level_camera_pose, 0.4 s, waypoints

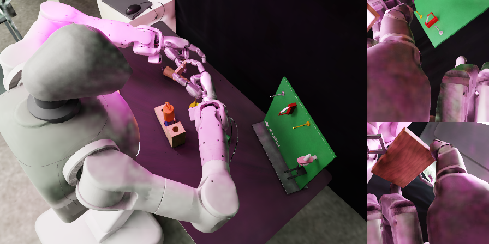R -4 836 709, -84 -2 54, -53 -8 -84, 63, tips -56 -60 201, -54 -137 201, -26 -78 97, -6 -81 91, 13 -87 80. L 39 905 789, 50 43 -75, 76 20 62, 83, tips -61 52 195, -64 151 194, -28 80 95, -8 83 91, 11 89 81. Camera 1156, 0 86 51, 100 0 0
R499709427416498554447492416063t500500500i500500500m500500500r500500500l500500500 L510726447550543425576520562083t500500500i500500500m500500500r500500500l500500500

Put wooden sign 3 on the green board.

R513703436449447568441465428021 L510726447551543425576519562086
